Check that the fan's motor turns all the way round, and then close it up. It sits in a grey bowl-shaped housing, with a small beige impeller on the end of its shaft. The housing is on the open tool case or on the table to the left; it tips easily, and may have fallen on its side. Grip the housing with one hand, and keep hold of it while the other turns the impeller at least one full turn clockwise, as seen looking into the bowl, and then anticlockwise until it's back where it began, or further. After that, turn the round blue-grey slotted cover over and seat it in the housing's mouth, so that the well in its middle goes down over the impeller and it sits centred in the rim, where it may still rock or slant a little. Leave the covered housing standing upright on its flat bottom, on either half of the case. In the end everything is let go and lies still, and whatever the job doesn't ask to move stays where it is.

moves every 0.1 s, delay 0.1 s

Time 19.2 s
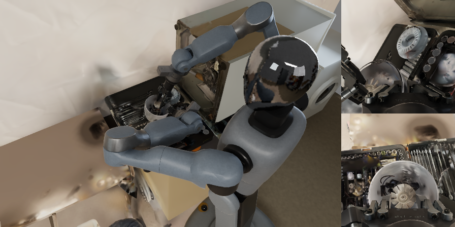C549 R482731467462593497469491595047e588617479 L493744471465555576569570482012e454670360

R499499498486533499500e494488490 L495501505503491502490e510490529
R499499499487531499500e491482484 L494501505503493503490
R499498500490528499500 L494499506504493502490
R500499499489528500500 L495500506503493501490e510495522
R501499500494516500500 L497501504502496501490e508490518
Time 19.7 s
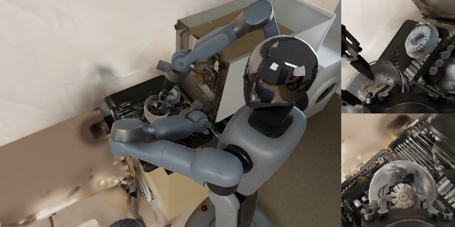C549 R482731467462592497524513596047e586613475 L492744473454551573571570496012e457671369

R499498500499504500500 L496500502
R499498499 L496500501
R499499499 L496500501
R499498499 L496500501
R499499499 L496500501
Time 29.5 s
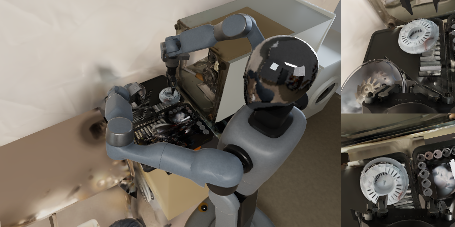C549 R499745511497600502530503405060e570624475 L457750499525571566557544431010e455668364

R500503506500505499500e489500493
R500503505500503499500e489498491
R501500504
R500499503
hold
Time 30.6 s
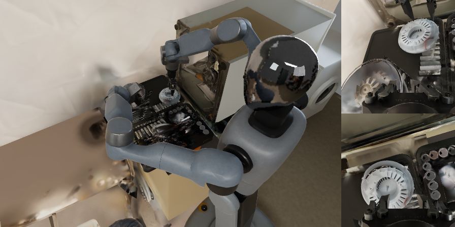C549 R499754513498600503524503403053e566628475 L457751498525571566557544431027e455668364

R501525502 L499494495
R499527503 L497489490
R501521500500500500460 L493481483
R500508499500500500460 L495479481
R498499500500500500460 L497481484
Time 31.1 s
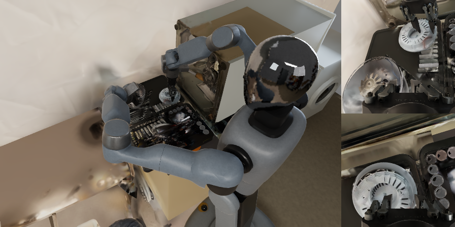C549 R500766514498600503524504403037e562635476 L454746494525571566557544431028e453665359

R499500500500500500470 L500485487
R500500500501500500470 L501488490
R500501500501500500470 L499489492
L500491493
L501492494e498502493
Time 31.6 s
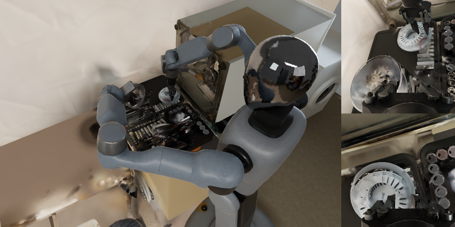C549 R499765514498600504524504403031e562635476 L452739488525571566557544431028e452661352

L502494497e499503495
L502496498
L502498496
L500496496
L500495496
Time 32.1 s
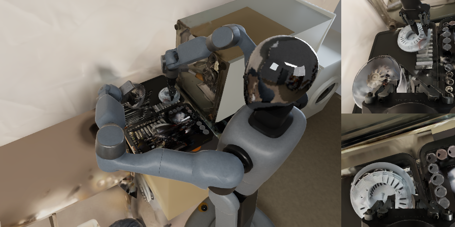C549 R499765514498600504524504403031e562635476 L452737486525571566557544431028e451661350

L500495497
L501497498
L502498500
L502499500
L502499500
L502499500
hold
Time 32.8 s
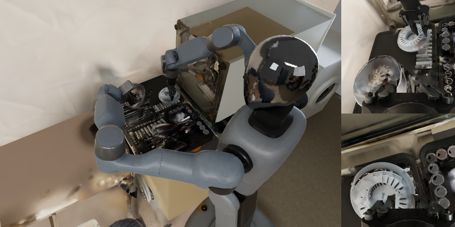C549 R499765514498600504524504403031e562635476 L452736485525571566557544431028e451661348

hold
hold
R500490500 L499498496500498498535
R500481500 L497497492500496496535
R499469500 L495496487501493494525
R499464499500499501490 L496495485502492492508
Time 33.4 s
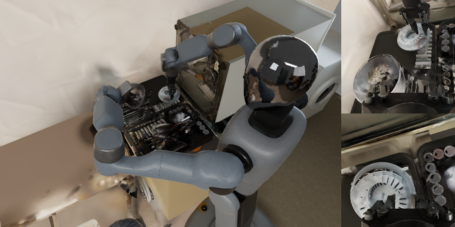C549 R499761513498600504524504403031e563632475 L450735482525570567562542433058e451661345

R499465499 L498497485502493492500
R496469491500495503490 L498498485501492492500
R493472482500491504490e509474488 L497497484501492491500
R490472476500489505490e510474488 L496496483502492491500
R489479473501488505490 L495496482502491490500e501513472
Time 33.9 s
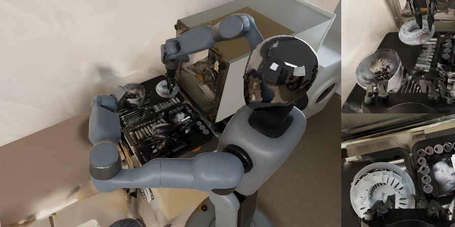C549 R496745507493600503532505406031e568621471 L448732474524565572576533445062e450663333

R488485470501487506490 L496496480502490489500e502514471
R491490471500489505490 L497497483501492491500
R491489472501489506490 L498497483501493491500
R489488471501488507490e516491502 L497494483502492489500
R490489472501489506490e516495505 L494498483502492490500
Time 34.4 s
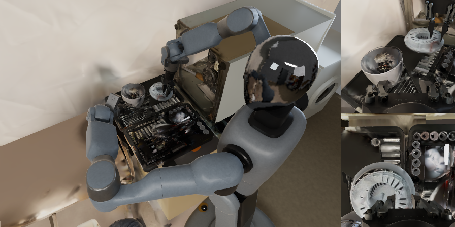C549 R490738493482598503551512415031e572612467 L445729465524558578589520458062e451667320

R489490472501489506490 L495498483502492491500
R488488469502487506490 L496496482502492489500
R489488472502489505490 L496496483501493490500
R489489472502489506490e510497502 L496497483501493490500e506509480
R488489470503487507490e511498504 L495495482502493489500e508510478
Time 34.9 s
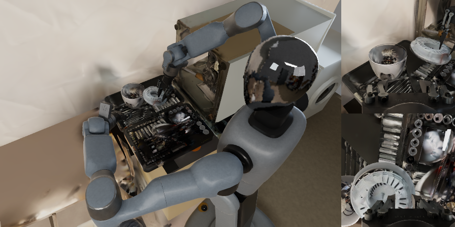C549 R484733479471596501565521427031e577609467 L442726456522552583596504472062e454669309

R490490472502489506490 L494498483502493490500
R490489472503489506490 L495497483502493490500
R488488471504488507490 L496496482502493488500
R489489471504489506490 L494498483501494489500
R489490472504489505490e504500502 L495498483501494489500
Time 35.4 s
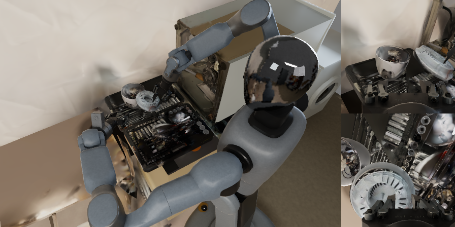C549 R477728465460592500576533443031e580606466 L439724447521544587598486484062e457672299

R488488470505488506490e504501503 L495496481502493488500
R489490472503490506490 L494497482502494490500
R490491472504490506490 L494497481502494488500
R487488471506489507490 L494494477503493484500
R493491479503492504490 L495499483501495490500
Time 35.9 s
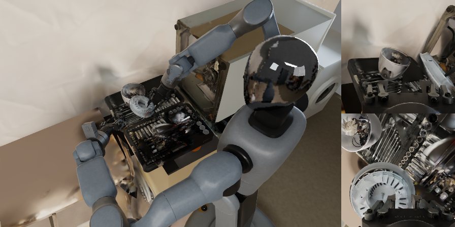C549 R471723451451587499580545462031e581606466 L436721438520536591593465494062e461671291

R499497493e504507509 L497499485501496490500
R500499503e505510514 L498494482503494485500
L494496475503492483500
L499497477503493483500
R499499502 L504498479503494482500
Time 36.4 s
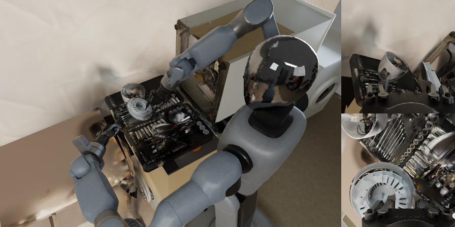C549 R470722447449586497581547466031e581607467 L433717428517527595582443501062e467670282

R499499502e503508509 L506498480503495482500
Re504510511 L514499484503496482500
L520499488503495482500
L530502498502497485500
L534503505502498490500
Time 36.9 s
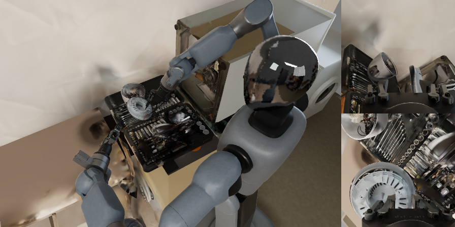C549 R470722448449586498581548466031e582609470 L438714420514516598560420504062e473668275

L533503508502499493500
Re503509509 L524504505500500495500
Re503509510 L519503506
L514503506
L514503506
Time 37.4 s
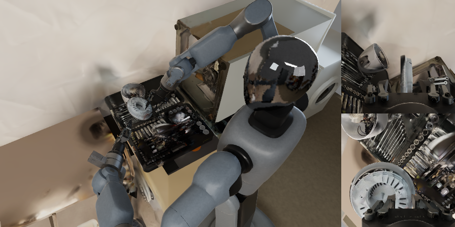C549 R470722448449586498581547466031e582611472 L451714423514513598553415503062e474668273

L511504505
L510503504500500499500
L508503504
Re502507507 L507504504
Re502507507 L506504503
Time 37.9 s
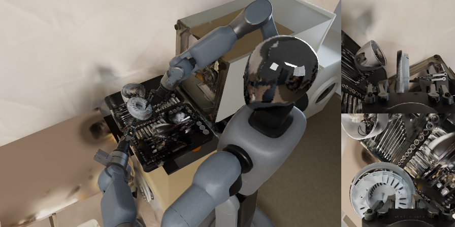C549 R470721448449586498581548466031e583611472 L455714425514512598553415503062e474668273

L506504503
L507503503
L505503503
L503503501
L501503501
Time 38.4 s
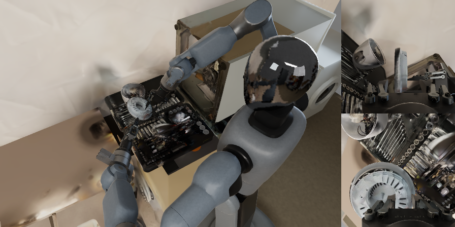C549 R470722448449586498581548466031e583613473 L457715426515512598553415503062e474668274

L500503500
L500503500
L501503500
L500502500
hold
hold
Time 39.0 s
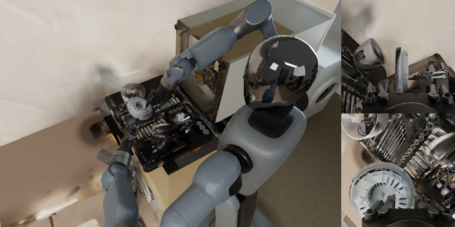C549 R470722448449586498581548466031e583613474 L457715426514512598552415503062e473668274

hold
L501501508500499500500
L502502516499498502500
L505501521
L505499521
L502498519
L499498512
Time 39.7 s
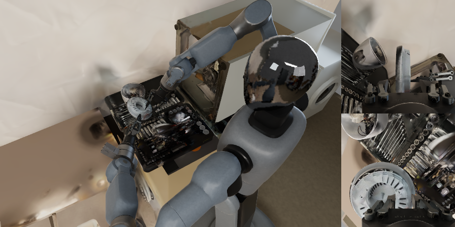C549 R470722448449586498581548466031e583613474 L459717435513514598553415505062e470670279

L498497510
L499498510
L499498510
L499498507
L498498506
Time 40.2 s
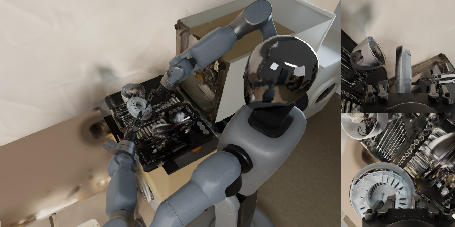C549 R470722448449586498581548466031e583613474 L460718439513514598553415505062e467672283

L499497506
L498497507
L498497507
L498498504
L498497502500500501460
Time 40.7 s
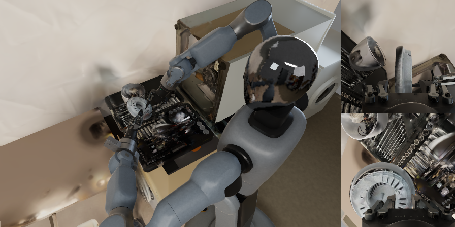C549 R470722448449586498581548466031e583613474 L460718442513514598553416505062e465673285

L498497501500500501460
L499497501501500501460
L499498500501500501467
R500500500500500500472 L499498500500499501470
R500500500500500500472 L499498500500499501470
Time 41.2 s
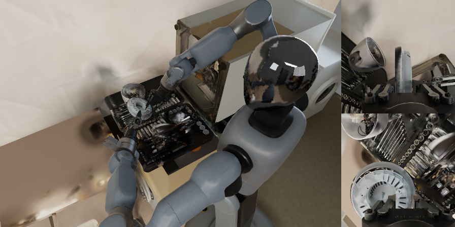C549 R470722448449586498581548466029e583613474 L460718443513514598554416505032e465673285

R500500499500500500472 L499499500500500500470
L499499500
L499499500
hold
hold
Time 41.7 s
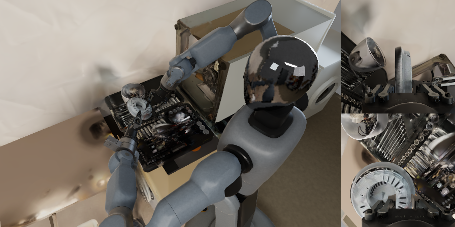C549 R470721448449586498581548466029e583613474 L460717443513514598554416505032e465673285

hold
hold
R501500500500500500522
R501500500500500500522
R501500500500500500520
R499500501500501500507
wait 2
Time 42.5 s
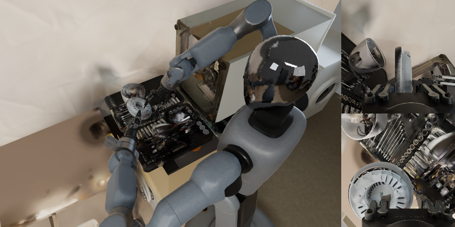C549 R470722448449586498581547466049e584613473 L459717443512514598554416505032e465673285

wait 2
R504492501
R509485501
R515476501
R520472501
R518476501
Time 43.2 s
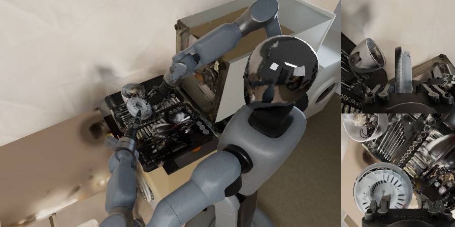C549 R474715448449586498581547466049e589610473 L459717443512514598554416505032e465673285

R522480501 L500500500501501508490
R529482502 L500500500502502516490
R531481504e537487493 L499499500503502517490
R533486504e538488492 L500499500504503527490
R536489504 L499500500505505538490
